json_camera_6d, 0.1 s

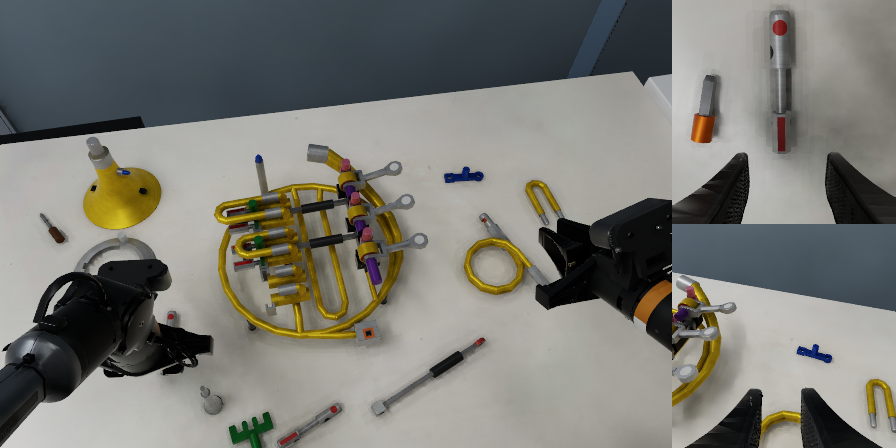R 256 12 634, -39 -47 80, 90 -36 23, 21. L -227 175 706, 0 43 90, 100 -4 2, 43. Camera 736, 0 -55 -83
{"right": {"position": [0.256, 0.012, 0.634], "rotation": [-0.176, -0.810, -0.560, 0.904, -0.358, 0.232], "gripper": 0.021}, "left": {"position": [-0.227, 0.175, 0.706], "rotation": [-0.049, -0.901, 0.432, 0.999, -0.044, 0.021], "gripper": 0.043}}

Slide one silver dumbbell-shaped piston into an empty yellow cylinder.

{"right": {"position": [0.256, 0.012, 0.634], "rotation": [-0.176, -0.808, -0.562, 0.905, -0.358, 0.232], "gripper": 0.021}, "left": {"position": [-0.230, 0.178, 0.710], "rotation": [-0.051, -0.899, 0.435, 0.999, -0.041, 0.032], "gripper": 0.043}}
